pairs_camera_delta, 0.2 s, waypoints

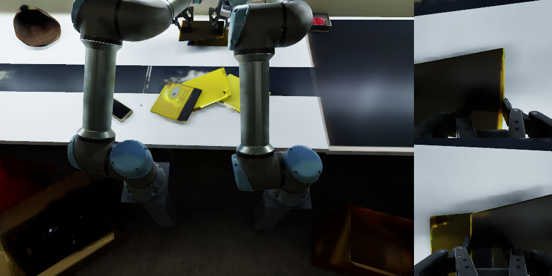R 59 -535 1320, -20 45 87, -97 -18 -13, 49. L -110 -547 1330, 23 49 84, -97 7 23, 49. Camera 970, -2 -49 -87

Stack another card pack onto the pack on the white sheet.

R: position x=+11 y=+0 z=+10 rotation rx=+0.0 ry=-0.2 rz=+0.7 grip=-1 | L: position x=+19 y=-2 z=+8 rotation rx=+0.0 ry=+0.6 rz=+0.2 grip=-1
